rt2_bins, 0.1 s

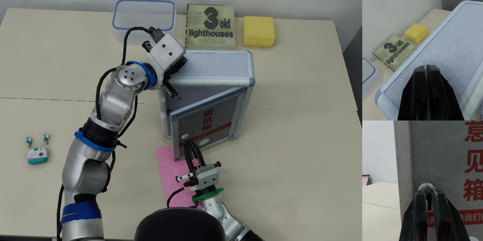R 334 -12 142, 89 35 30, 37 -93 -3, 5. L 464 2 295, 66 -63 -41, -75 -61 -26, 0. Camera 2 3 870, 48 0 -88, 0 -100 0

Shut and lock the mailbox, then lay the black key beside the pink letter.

0 135 131 128 127 128 115 255 128 128 128 128 128 128 255
